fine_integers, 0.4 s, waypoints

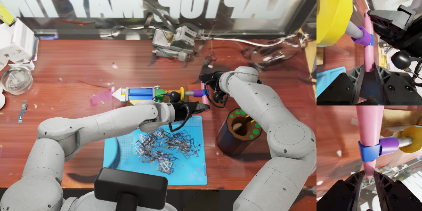R 615 -143 83, 45 44 -78, -18 90 40, 24. L 494 -163 77, 43 -82 -38, 4 -40 91, 24. Camera 0 -62 1121, 41 7 -91, 17 -98 0
61509,-14332,8309,-1064,25696,6143,2355,49409,-16303,7684,19541,3267,4232,2371

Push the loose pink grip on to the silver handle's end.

62030,-14217,8649,-1060,25594,6228,0,49260,-16352,7695,19560,3260,4212,0
